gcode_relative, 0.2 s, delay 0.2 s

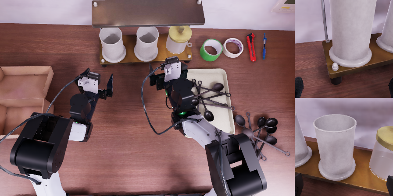R 499 -95 156, 94 27 -23, 28 -96 2, 94. L 481 146 94, 96 -24 -14, -24 -97 1, 92. Camera 150 2 864, 29 -5 -96, -1 -100 5

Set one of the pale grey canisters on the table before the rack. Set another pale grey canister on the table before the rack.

T1 G91 G1 X4.2 Y2.9 Z0.0
T2 G91 G1 X2.8 Y-4.8 Z-2.2 A-0.2 B-1.1 C-0.3 S92.6
